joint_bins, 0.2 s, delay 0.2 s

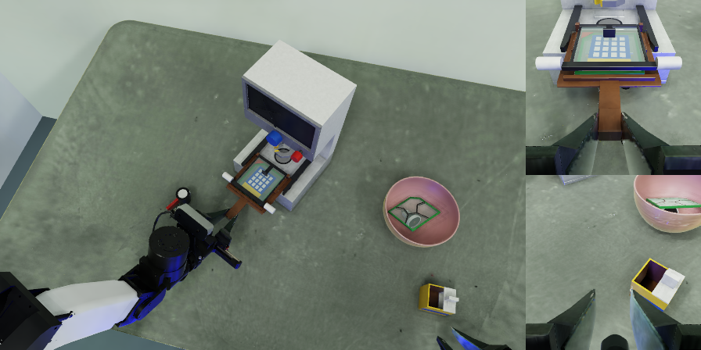R joints -28 55 25 -28 -50 -50, 244 -284 110, 63 51 -58, 61 -79 -3, 25. L joints -24 99 26 48 0 2, 377 133 61, 82 -37 -44, -42 -91 -1, 18. Camera 159 7 787, 40 10 -91, 24 -97 -1

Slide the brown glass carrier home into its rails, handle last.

128 128 128 128 128 128 76 128 134 131 133 128 128 0
